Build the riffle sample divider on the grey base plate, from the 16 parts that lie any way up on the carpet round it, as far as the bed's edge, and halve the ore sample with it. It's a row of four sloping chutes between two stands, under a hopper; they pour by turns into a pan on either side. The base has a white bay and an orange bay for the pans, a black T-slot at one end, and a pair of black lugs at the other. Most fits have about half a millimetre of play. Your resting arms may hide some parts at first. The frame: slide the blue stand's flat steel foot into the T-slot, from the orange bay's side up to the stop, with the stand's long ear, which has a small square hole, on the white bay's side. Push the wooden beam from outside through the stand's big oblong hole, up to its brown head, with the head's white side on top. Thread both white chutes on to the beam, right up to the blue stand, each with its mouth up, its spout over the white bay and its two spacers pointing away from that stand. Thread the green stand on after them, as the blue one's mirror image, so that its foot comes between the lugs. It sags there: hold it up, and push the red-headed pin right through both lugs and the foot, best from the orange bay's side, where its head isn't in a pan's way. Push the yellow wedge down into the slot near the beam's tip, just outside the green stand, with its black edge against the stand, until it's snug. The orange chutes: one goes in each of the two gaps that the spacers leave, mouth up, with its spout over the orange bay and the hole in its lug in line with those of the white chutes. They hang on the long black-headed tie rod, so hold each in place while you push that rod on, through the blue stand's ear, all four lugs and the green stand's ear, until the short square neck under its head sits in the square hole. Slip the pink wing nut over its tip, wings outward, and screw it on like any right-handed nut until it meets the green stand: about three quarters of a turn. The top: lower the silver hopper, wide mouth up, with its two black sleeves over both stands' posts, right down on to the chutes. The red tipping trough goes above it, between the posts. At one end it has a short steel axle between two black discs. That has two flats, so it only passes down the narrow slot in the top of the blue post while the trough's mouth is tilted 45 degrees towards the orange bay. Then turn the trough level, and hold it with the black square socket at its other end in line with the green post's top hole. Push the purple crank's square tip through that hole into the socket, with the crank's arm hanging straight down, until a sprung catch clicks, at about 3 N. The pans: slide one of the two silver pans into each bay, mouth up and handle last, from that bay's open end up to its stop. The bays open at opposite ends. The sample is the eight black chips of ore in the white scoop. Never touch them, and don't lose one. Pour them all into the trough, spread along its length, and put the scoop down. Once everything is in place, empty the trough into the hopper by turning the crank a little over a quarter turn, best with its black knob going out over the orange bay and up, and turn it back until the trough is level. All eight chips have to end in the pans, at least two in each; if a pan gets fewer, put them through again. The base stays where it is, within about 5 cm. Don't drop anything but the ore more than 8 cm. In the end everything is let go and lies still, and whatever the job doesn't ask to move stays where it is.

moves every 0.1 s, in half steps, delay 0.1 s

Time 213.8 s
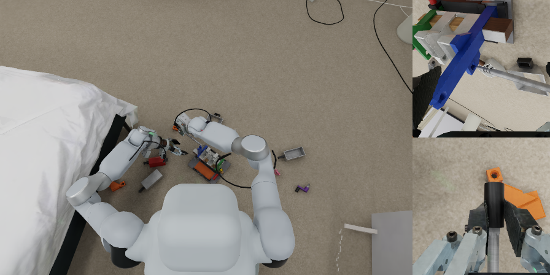C570 R459845388459586530561501580019e550733317 L471835356568573511445541573094e381747272

L535490470531482498477
L539484471533482497493
L536486471531482498500
L535488473533482499500e492506442
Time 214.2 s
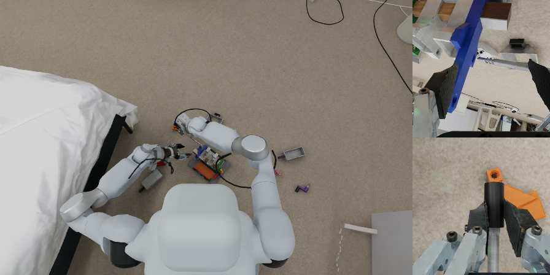C570 R459845388459586530561501580019e550733317 L477833351564567537435523572071e377749259

L523490481518490499500e494502470
L520496478514494498500
L513492493521488499500
L519498479517488500500
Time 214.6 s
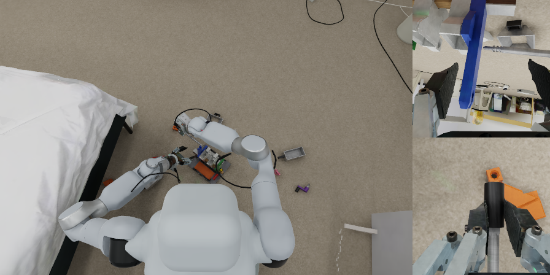C570 R459845388459586530561501580019e550733317 L480832349560560553429511569071e376750251

L516496485510494499500
L512496489510496499500
L507496496513492502500
L516498488513492499500
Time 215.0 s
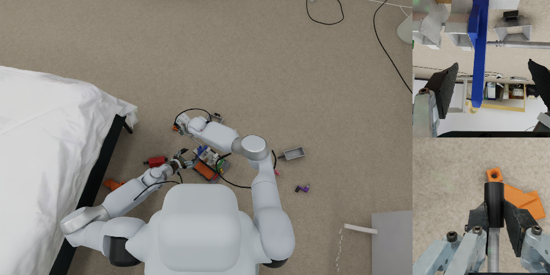C570 R459845388459586530561501580019e550733317 L482831347557555561425504566071e378753247

L517496486513494499500
L510500488511494500500
L507498493507496499500
L503500494
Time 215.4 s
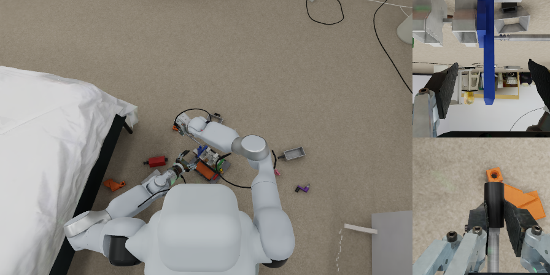C570 R459845388459586530561501580019e550733317 L485831345555550567423500564071e379755244

hold
hold
hold
L511510517500498500460
L521518527500498500460
